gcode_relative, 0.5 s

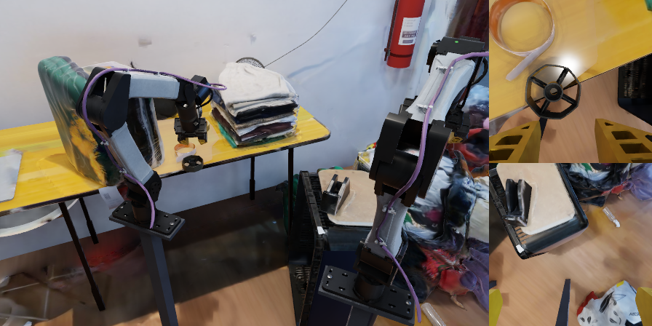R 274 -358 297, 44 1 -90, -1 -100 -2, 93. L 277 301 113, 36 13 -92, 42 -91 3, 36. Camera -568 -247 721, 75 33 -57, 40 -92 0

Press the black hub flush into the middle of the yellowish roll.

T2 G91 G1 X1.3 Y8.1 Z-31.6 A-0.8 B0.1 C4.7 S35.3
